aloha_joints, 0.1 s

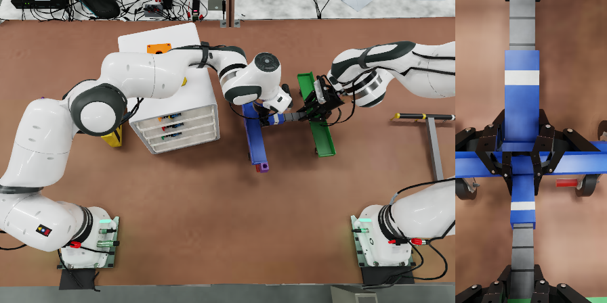R joints 8 12 12 -141 66 142 -134, 419 -271 78, -7 61 -79, 99 11 0, 30. L joints -28 59 -46 -76 42 121 6, 399 -114 79, -1 -9 -100, -99 -13 2, 39. Camera -98 20 1039, 36 0 -93, -1 -100 -1
[-0.485, 1.025, -0.796, -1.323, 0.733, 2.110, 0.097, 0.44, 0.132, 0.203, 0.213, -2.467, 1.144, 2.483, -2.334, 0.34]

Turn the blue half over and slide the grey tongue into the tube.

[-0.491, 1.024, -0.792, -1.318, 0.736, 2.112, 0.093, 0.00, 0.131, 0.207, 0.212, -2.468, 1.152, 2.488, -2.351, 0.00]
